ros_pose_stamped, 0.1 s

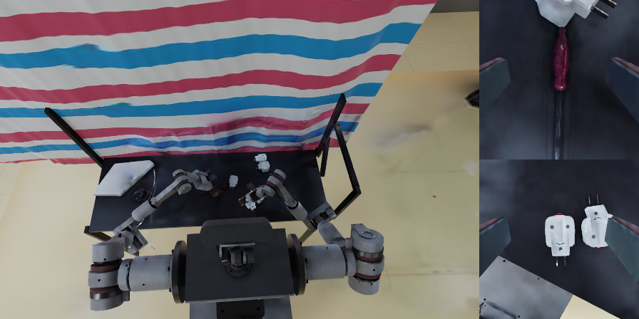R 354 -72 124, 30 16 -94, 47 -88 0, 77. L 450 79 46, 18 -47 -87, -93 -36 0, 77. Camera -92 0 1314, 48 -3 -88, -6 -100 0
right_pose: {position: {x: 0.3539, y: -0.0724, z: 0.1238}, orientation: {x: -0.955, y: -0.238, z: -0.169, w: 0.044}}
right_gripper: {position: 0.0772}
left_pose: {position: {x: 0.4504, y: 0.0788, z: 0.0458}, orientation: {x: 0.798, y: -0.544, z: 0.213, w: 0.148}}
left_gripper: {position: 0.0768}

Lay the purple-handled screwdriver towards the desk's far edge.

right_pose: {position: {x: 0.3531, y: -0.0747, z: 0.1196}, orientation: {x: -0.956, y: -0.237, z: -0.167, w: 0.041}}
right_gripper: {position: 0.0782}
left_pose: {position: {x: 0.4500, y: 0.0784, z: 0.0453}, orientation: {x: 0.795, y: -0.548, z: 0.213, w: 0.149}}
left_gripper: {position: 0.0376}
